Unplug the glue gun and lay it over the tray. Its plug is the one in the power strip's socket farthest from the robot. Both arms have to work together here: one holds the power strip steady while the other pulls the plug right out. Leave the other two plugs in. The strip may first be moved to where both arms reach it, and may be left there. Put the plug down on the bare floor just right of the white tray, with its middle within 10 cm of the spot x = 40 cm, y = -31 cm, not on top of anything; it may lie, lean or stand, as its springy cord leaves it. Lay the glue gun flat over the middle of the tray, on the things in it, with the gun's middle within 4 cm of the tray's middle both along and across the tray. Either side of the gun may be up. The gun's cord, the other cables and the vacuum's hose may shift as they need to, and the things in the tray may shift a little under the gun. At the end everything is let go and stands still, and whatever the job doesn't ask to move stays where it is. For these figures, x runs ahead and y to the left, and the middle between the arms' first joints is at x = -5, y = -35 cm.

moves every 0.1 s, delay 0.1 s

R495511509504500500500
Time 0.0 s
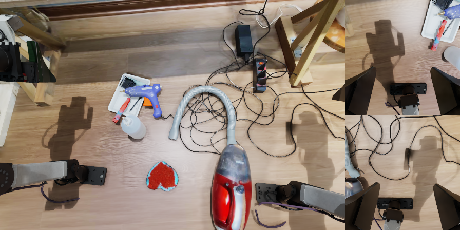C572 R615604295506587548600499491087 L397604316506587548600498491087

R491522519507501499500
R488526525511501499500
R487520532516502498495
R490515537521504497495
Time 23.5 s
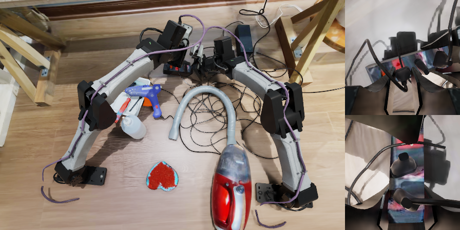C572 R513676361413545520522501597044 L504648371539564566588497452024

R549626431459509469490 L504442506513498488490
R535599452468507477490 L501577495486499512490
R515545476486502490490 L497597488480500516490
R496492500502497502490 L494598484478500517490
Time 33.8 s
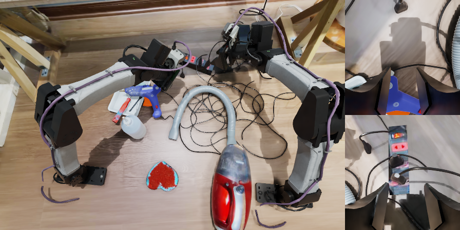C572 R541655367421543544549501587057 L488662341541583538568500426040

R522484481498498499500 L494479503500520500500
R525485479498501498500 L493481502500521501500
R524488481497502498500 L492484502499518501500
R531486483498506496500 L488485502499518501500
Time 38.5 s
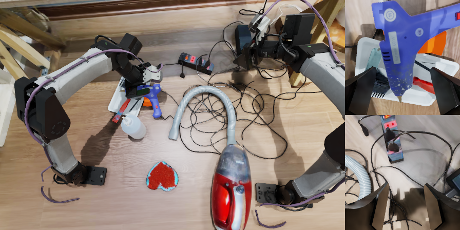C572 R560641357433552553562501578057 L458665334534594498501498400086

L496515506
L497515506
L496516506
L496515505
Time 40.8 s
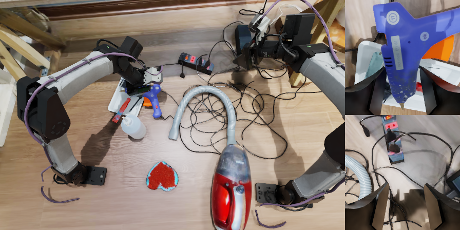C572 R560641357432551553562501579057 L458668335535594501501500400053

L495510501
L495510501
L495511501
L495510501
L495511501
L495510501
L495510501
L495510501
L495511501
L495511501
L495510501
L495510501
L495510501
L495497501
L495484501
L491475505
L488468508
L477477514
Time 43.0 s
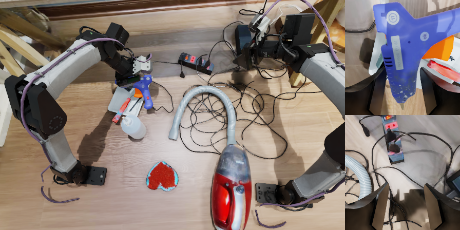C572 R560641357432551553562501579057 L448660342534594503504502400053

L484503509497503500490
L490506506
L497509502
L502512498
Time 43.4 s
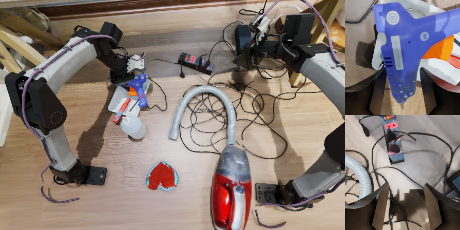C572 R560641357432551553562501579057 L442663346533594502503501400053

L503510498
L503513498
L504513499
L504515499
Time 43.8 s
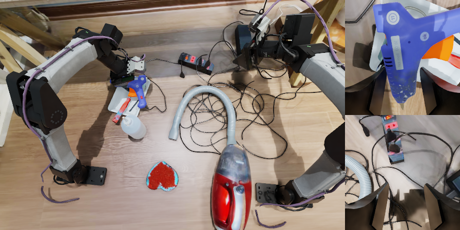C572 R560641357432551553562501579057 L441665345532595501502500400053

L504515499
L504516500
L503517499
L502515498
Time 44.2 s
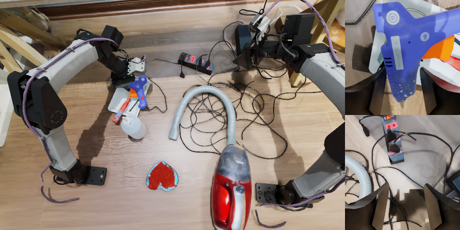C572 R560641357432551553562501579057 L442666345533594501502501400053

L502514498
L502513498
L502512497
L502512497
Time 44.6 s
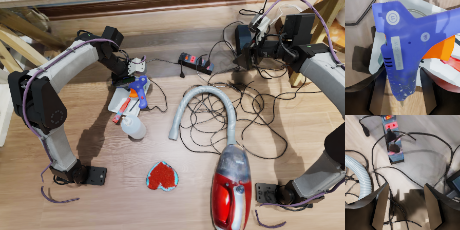C572 R560641357432551553562501579057 L442667345534594502502501400053

L502512498
L502512498
L502512497
L502512498
L502512498
L502512497
L502512497
L502512498
L502512497497500500525
L502512497497500500525
L502511498497500500523
L502510498
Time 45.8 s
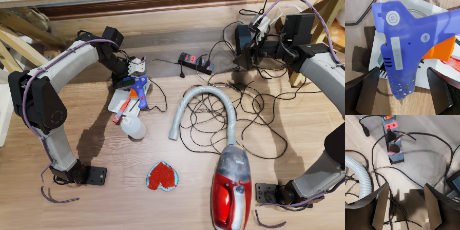C572 R560641357432551553562501579057 L442667345534594502502501400076

L502510497
L502510497
L502510497
L502494497
L502477497
L501461498
L500451495
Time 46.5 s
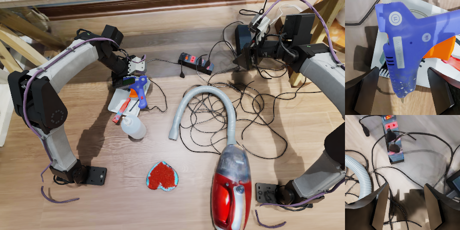C572 R560641357432551553562501579057 L442664347534594503502502400077

L489461477495500501500
L479473462494500501500
L474479456493500501500
L471474457497500500500
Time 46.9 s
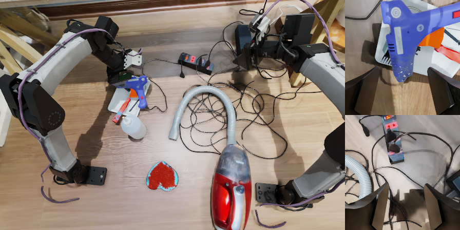C572 R560641357432551553562501579057 L440656343533594501502501400077

L473472460
L474477458
L481481468
L484484473
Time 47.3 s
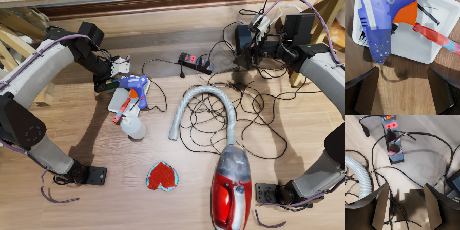C572 R560641357432551553562501579057 L431651333533594501503500400077

L486486475
L487487474
L489485477
L491486478
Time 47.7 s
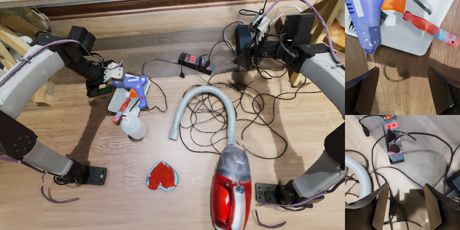C572 R560641357432551553562501579057 L427649328533594502503501400077

L492488479
L493489479497501499500
L494489480497501499500
L494489480497501498500
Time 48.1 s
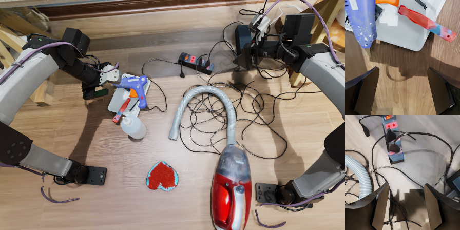C572 R560641357432551553562501579057 L424648325533594502502502400077

L493489479497501498500
L494489481
L498490484
L500491485
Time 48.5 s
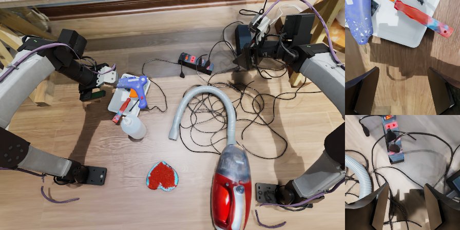C572 R560641357432551553562501579057 L422647323532595502502502400077

L500492485498501498500
L500492486498500498500
L501491487
L501490488
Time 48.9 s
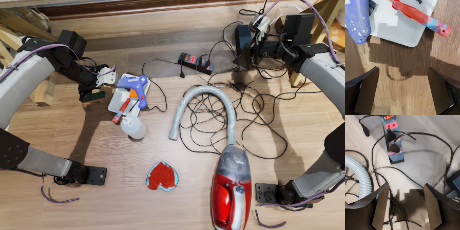C572 R560641357432551553562501579057 L422648323532595502502501400077

L501490488
L501490488
L501490488
L501491488
L501492489
L501496492497500499500
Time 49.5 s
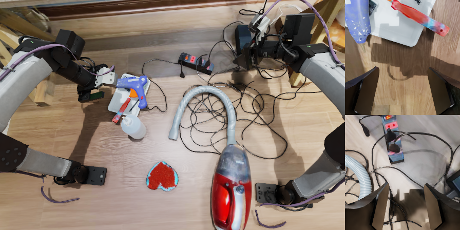C572 R560641357432551553562501579057 L422646322533594503502502400077

L501499493497500499500
L501499495
L501499496
L501499496
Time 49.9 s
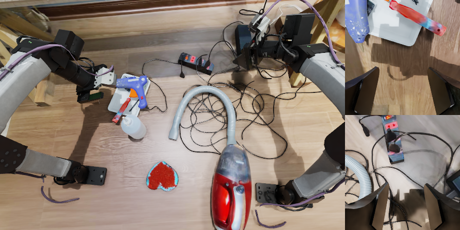C572 R560641357432551553562501579057 L422645321533594502502501400077

L501499496
L500499496
L500499497
L500499498
hold
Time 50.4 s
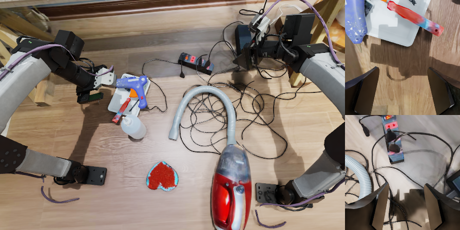C572 R560641357432551553562501579057 L422645320534594501502500400077

hold
hold
hold
hold
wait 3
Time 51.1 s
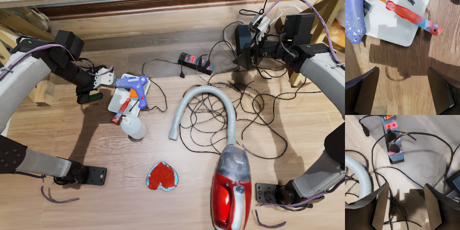C572 R560641357432551553562501579057 L422645320534594500502499400077

hold
hold
hold
hold
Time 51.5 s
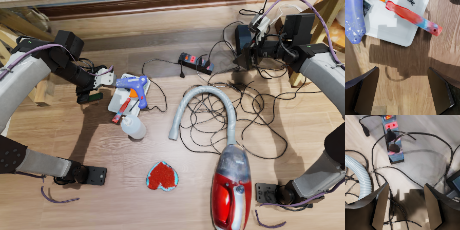C572 R560641357432551553562501579057 L422645319534594500502499400077

hold
hold
hold
hold
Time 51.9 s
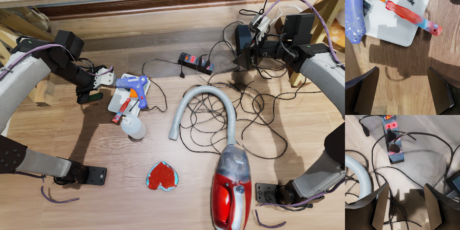C572 R560641357432551553562501579057 L422645319534594500502499400077

done
